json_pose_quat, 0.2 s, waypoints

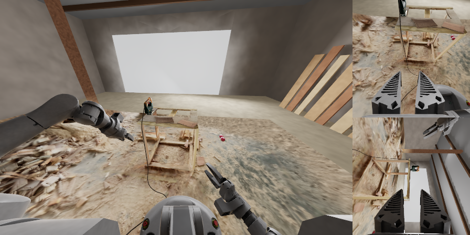R 278 -170 771, 90 43 0, 0 0 100, 59. L 418 361 892, 53 -4 -85, -7 -100 0, 59. Base. Camera -123 27 1338, 89 0 -46, -1 -100 0
{"right": {"position": [0.278, -0.170, 0.771], "rotation": [0.379, 0.379, 0.597, 0.597], "gripper": 0.059}, "left": {"position": [0.418, 0.361, 0.892], "rotation": [0.009, 0.961, -0.032, 0.275], "gripper": 0.059}, "base": [0.000, 0.000, 0.000]}

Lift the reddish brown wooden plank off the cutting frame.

{"base": [0.010, 0.000, -0.009]}
